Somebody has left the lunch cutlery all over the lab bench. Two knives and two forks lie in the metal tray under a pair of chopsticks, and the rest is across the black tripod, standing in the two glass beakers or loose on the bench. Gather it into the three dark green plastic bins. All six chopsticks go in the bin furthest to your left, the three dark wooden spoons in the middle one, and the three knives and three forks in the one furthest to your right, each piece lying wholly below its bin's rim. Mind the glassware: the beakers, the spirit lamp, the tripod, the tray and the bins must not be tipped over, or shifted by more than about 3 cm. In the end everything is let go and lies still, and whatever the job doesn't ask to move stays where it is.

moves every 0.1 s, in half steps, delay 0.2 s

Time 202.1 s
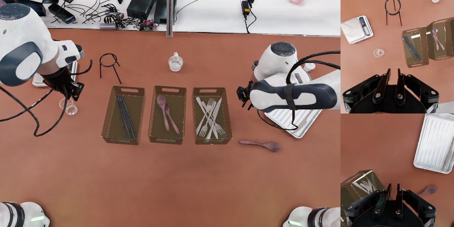C563 R594719367503600500585498447022e626579280 L420679354500600500597500475027e376572249

R579498481500504504500
R579498481500504504500
R579498481500504504500
R579498481499504506500
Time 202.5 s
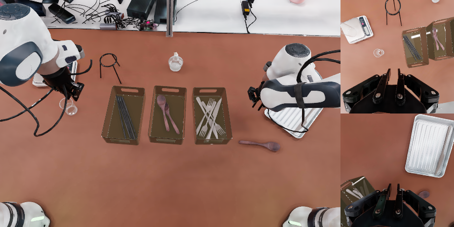C563 R606720367503600500583497444022e629578280 L420679354500600500597500475027e376572249

R576500482499504506500
R576500482500504504500
R575500484500504504500
R575500484500504504500
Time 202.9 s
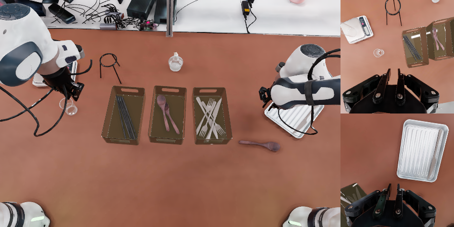C563 R618722368503600500581498441022e632578280 L420679354500600500597500475027e376572249

R575500484502504505500
R575502484502504505500
R573504483500504504500
R572504484500504504500
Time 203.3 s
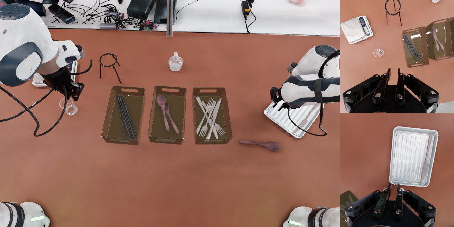C563 R630723368503600500578498438022e634578280 L420679354500600500597500475027e376572249

R571506486500504504500
R571508488500504504500
R572510491500504504500
R572514491500504504500
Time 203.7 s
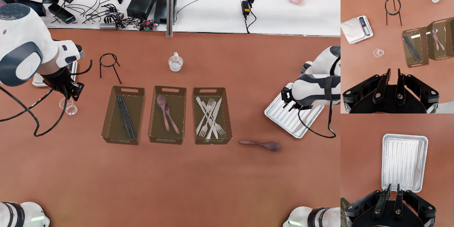C563 R642723368503600500576498435022e637578281 L420679354500600500597500475027e376572249

R572514493500504504504
R572514495500504504500
R572512500500504504500
R568512502502504505500
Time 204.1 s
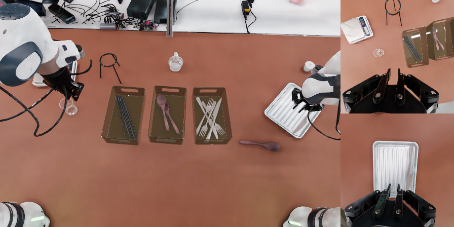C563 R654725367503600499574498433026e639578282 L420679354500600500597500475027e376572249

R549510504
R543510503500502504500
R537508503
R534508503500502504500
